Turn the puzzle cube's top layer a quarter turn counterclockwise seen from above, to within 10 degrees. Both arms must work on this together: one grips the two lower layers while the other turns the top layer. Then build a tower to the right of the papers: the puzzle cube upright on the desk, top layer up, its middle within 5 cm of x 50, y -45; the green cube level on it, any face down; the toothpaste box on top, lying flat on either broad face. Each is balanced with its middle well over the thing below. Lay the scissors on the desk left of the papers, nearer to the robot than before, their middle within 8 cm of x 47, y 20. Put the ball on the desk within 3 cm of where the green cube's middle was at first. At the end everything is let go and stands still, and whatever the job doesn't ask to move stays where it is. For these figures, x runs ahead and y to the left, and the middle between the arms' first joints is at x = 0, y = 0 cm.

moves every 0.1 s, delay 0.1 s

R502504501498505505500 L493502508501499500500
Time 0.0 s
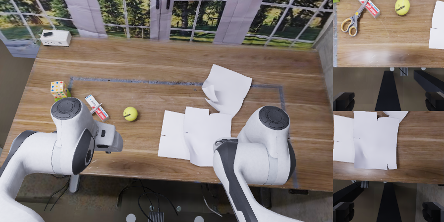C564 R562710311500600499600500498078e559621198 L442710316499600496600500494079e434622203

R505507503496509509500 L485505517502499500500
R509514505493518518500 L471510532505498500500
R513521508489525525500 L459516545505498501500
R517527511485532531500 L448522558506497501500
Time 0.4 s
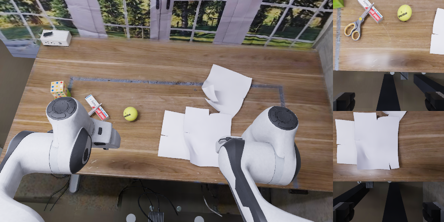C564 R563711311490599498599510489078e560621200 L438710320500600502600500497078e434621206

R521531514483535534500 L442526566505497501500
R522532516481536536500 L439529572505497502500
R522532517481536537500 L438530574505497502500
R522532518482535537500 L438530575506497502500
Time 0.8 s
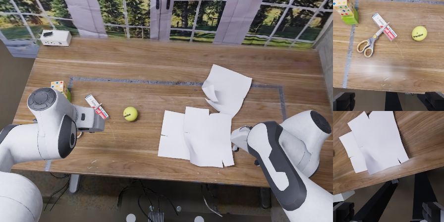C564 R568718313455589496580539453078e565617212 L423715337501599512600499502078e434617222

R523531518483534537500 L438530575506497502500
R524531518483534537500 L439529574507497502500
R524531518483534537500 L440528574507497501500
R525532519484535537500 L441530574507497500500
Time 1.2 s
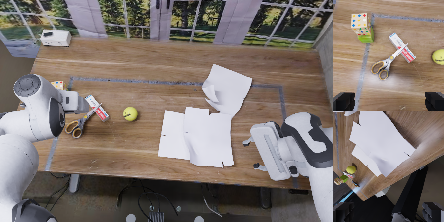C564 R574726317425565507538552423078e570616231 L406721357498598520600501506078e431616246

R526533519485535537500 L442533574507497500500
R526534519485535537500 L444539574507497501500
R527534518485535537500 L446546573507497501500
R528535517485535537500 L455551566506498501500
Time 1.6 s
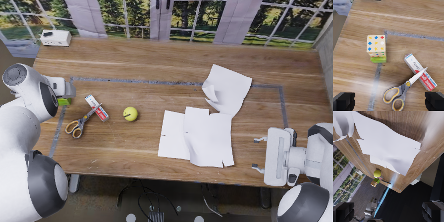C564 R580733321412536532487545412078e575620251 L390728377497596528599500510078e428622268

R528534517484535537500 L464554559505498500500
R527532516485533535500 L476549546503499500500
R524529515486531533500 L484542536
R519523513489524527500 L491531526
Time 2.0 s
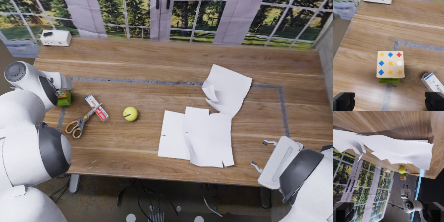C564 R588742325421512560444521420078e583629268 L380742391495595532599500513078e423633285

R514518511492519523500 L495523519
R509511508495512515500 L497514512
R505505506497507510500 L498508508
R503502504499504506500 L498505505
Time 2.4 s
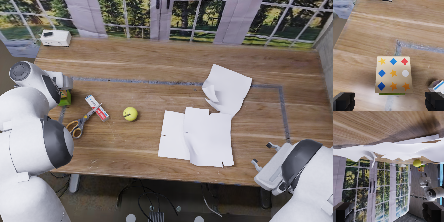C564 R592747327431503572428503431078e587635275 L379748396495595532599500513078e422639291

R502500504500503504500 L498504504
R502500504500503504500 L498505504
R502500504500503504500 L499505503
R501501503500502503500 L499505503
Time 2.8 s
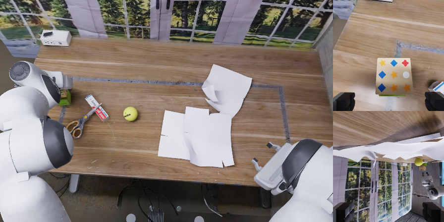C564 R592747327432501574426501432078e588635275 L379748396496594533599500513078e421639292

L499505503
R500502500 L499503503
L499502502
hold
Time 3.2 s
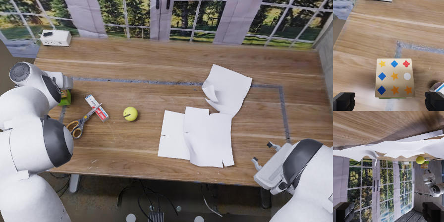C564 R593747328433500575425499433078e588636275 L378749397496594533599500513078e421640292

hold
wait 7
L503503506
L506507513501501500500
L505512516
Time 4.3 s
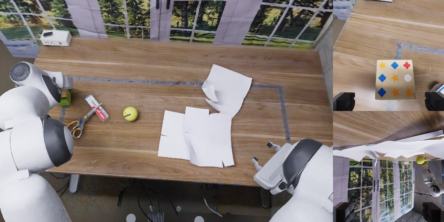C564 R593748328433500575425499433078e589636276 L378749398496594533599500512078e421640293

L502516518
L499518516
L497517514
L497514511
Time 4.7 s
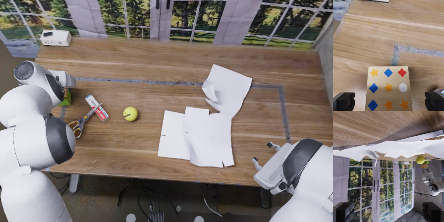C564 R593748328433500575425499433078e589636276 L380752401497594534599500511078e421643295

L498510509
L498506507
L499503505
L499502504
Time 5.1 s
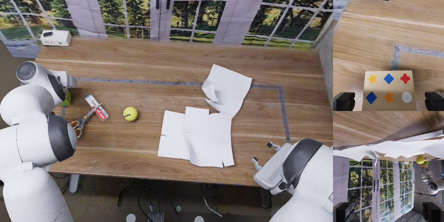C564 R593748328433500575425499433078e589636276 L380755403496594534599500511078e420646297

L499502504
L499502503500499500494
L499502503500499500494
L499502502500499500487
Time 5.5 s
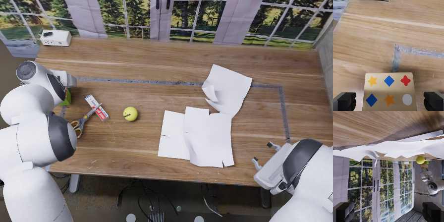C564 R593748328433500575425499433078e589636276 L380755403496594534599500511071e420646298

L500502501500499500487
L500501501500499500487
L500500500500499500487
L500500500500499500494
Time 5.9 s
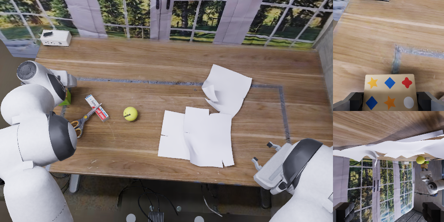C564 R593748328433500575425499433078e589636276 L379755404496594534599500511055e420646298

L500500500499499500494
L500500500499499500494
L500500500499499500504
hold
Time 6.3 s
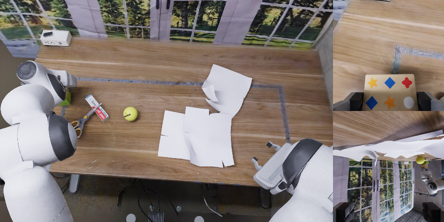C564 R593748328433500575425499433078e588636276 L379755404496594534599500512054e420647298

hold
hold
L501489499
L502477498499501500500
L511463496499504500500
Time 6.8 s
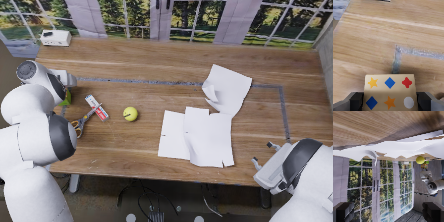C564 R593748328433500575425499433078e588636276 L379755404496594534599499513054e420646298

L520451492500508500500
L538452485499514501500
L553459477499519501500
L572473468499526501500
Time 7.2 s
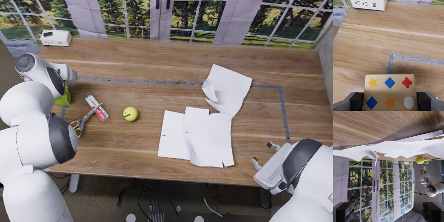C564 R593748328433500575425499433078e588636276 L384746406498594535600499507054e422642295

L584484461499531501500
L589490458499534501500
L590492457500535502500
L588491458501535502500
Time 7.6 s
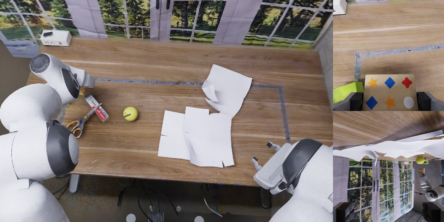C564 R593748328433500575425499433078e588636276 L408743400509594532598498479054e427635288

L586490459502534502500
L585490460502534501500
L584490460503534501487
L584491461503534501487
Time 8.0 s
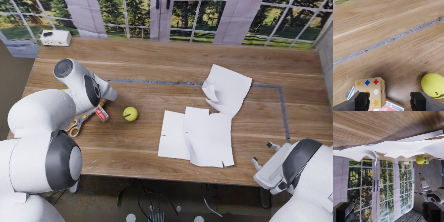C564 R593748328433500575425499433078e588636276 L435742391519594527586498449041e431630282

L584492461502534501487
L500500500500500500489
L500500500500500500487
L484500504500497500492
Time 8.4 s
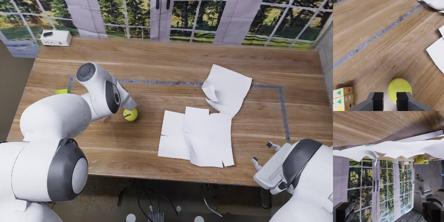C564 R593748328433500575425500433078e588636276 L454742385525594523573497432008e434628280

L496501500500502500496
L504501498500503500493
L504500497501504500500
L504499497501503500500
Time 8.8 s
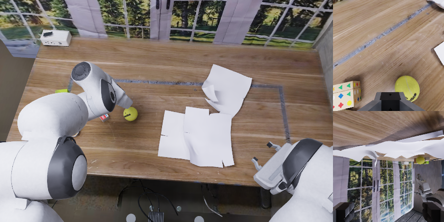C564 R593748328433500575425500433078e589636276 L451742387524594524576497435000e434628280

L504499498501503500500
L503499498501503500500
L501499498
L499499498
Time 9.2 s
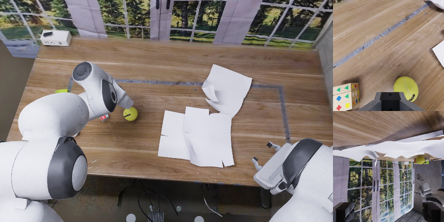C564 R593748328433500575425500433078e589636276 L452742386524594524574498433000e434628280

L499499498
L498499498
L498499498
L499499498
